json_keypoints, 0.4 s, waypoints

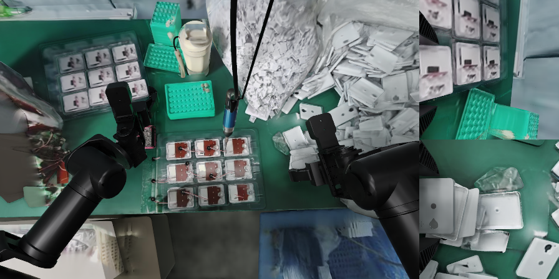R 521 -408 26, 17 0 -99, 28 -96 4, 77. L 753 75 23, 84 13 -53, 15 -99 0, 78. Camera 413 -138 755, 25 0 -97, 0 -100 0
{"right": {"points": [500.2, -408.6, 144.0, 507.1, -361.4, 23.6, 534.3, -454.7, 27.9]}, "left": {"points": [653.1, 59.2, 87.3, 761.0, 25.9, 23.4, 745.8, 123.2, 23.0]}}

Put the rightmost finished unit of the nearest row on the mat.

{"right": {"points": [499.5, -409.4, 141.7, 506.0, -361.1, 21.6, 533.4, -455.0, 25.2]}, "left": {"points": [651.8, 60.2, 84.6, 759.5, 27.0, 20.6, 744.6, 123.5, 20.0]}}
